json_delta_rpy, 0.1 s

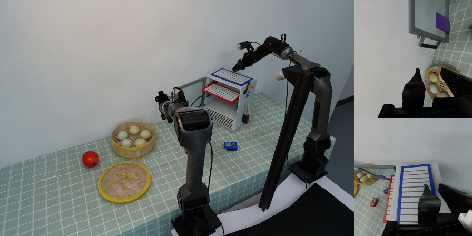R 502 -242 304, 63 32 -71, 35 -93 -11, 31. L 457 202 225, 87 -18 -45, -47 -10 -87, 56. Camera -441 580 841, 73 -37 -58, -45 -89 0

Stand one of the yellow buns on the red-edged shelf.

{"left": {"position": {"x": -2.2, "y": 11.1, "z": -8.6}, "rotation": {"roll": -1.3, "pitch": 3.3, "yaw": 2.1}, "grip": 0.58}}
